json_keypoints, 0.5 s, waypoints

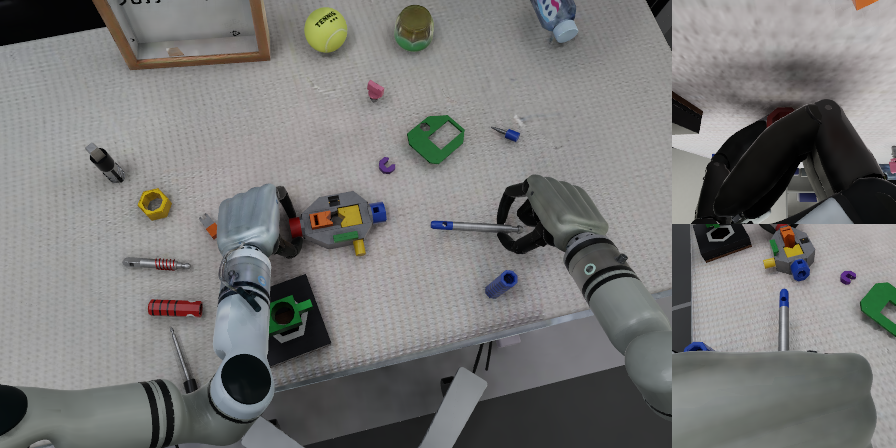R 339 -213 43, 13 69 -71, 96 -27 -8, 11, tips -14 100 104, -31 112 131, -29 87 77, -41 86 60, -60 81 54. L 410 60 15, 0 -71 -71, 100 -1 0, 28, tips 16 94 112, 42 117 138, 36 84 80, 49 85 63, 64 81 53. Camera 154 62 770, 31 -8 -95, -22 -98 0
{"right": {"points": [322.9, -296.1, 128.3, 324.3, -208.6, 44.7, 353.8, -216.9, 42.2], "thumb": [-14.0, 99.7, 103.7], "index": [-31.4, 111.7, 130.8], "middle": [-28.6, 87.0, 77.5], "ring": [-40.9, 86.0, 60.1], "little": [-59.8, 80.6, 54.3]}, "left": {"points": [410.7, 144.5, 100.4, 434.1, 59.7, 15.4, 386.5, 60.0, 15.3], "thumb": [16.5, 94.3, 111.5], "index": [41.6, 117.0, 138.0], "middle": [35.5, 84.2, 80.4], "ring": [48.6, 85.4, 63.4], "little": [64.1, 81.1, 53.1]}}

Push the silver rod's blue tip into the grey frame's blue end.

{"right": {"points": [390.4, -274.8, 118.6, 380.6, -188.0, 35.8, 400.3, -190.1, 33.6], "thumb": [-14.1, 99.6, 103.8]}, "left": {"points": [410.7, 144.6, 100.5, 420.4, 60.0, 15.4, 400.4, 60.1, 15.3], "thumb": [16.7, 93.9, 112.1], "index": [41.5, 116.3, 137.8]}}
